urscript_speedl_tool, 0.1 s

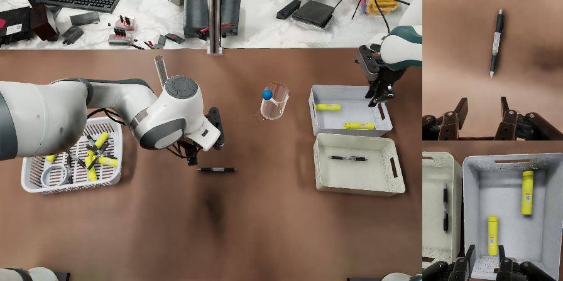R 521 770 571, 0 99 -12, 3 12 99, 33. L -76 819 395, -2 100 2, 17 2 -99, 48. Camera 937, -2 88 48, 100 2 0

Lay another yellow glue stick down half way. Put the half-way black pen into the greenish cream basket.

speedl(in_tool([0.239, -0.124, -0.010, -0.06, -0.01, -0.03]), a=5) # right
rq_move(159) # right
speedl(in_tool([-0.242, -0.070, 0.006, 0.02, 0.01, -0.64]), a=5) # left
rq_move(115) # left
